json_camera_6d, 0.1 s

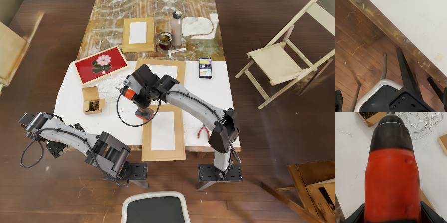R -134 -62 816, -52 10 85, 46 -80 38, 47. L -409 137 789, -6 38 92, 73 -62 30, 98. Camera 933, -2 -46 -89
{"right": {"position": [-0.134, -0.062, 0.816], "rotation": [-0.719, -0.591, -0.366, 0.464, -0.800, 0.379], "gripper": 0.047}, "left": {"position": [-0.409, 0.137, 0.789], "rotation": [-0.685, -0.690, 0.234, 0.725, -0.619, 0.301], "gripper": 0.098}}

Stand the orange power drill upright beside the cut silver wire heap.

{"right": {"position": [-0.199, -0.027, 0.799], "rotation": [-0.786, -0.387, -0.483, 0.149, -0.876, 0.459], "gripper": 0.002}, "left": {"position": [-0.409, 0.137, 0.789], "rotation": [-0.686, -0.690, 0.232, 0.725, -0.619, 0.301], "gripper": 0.098}}
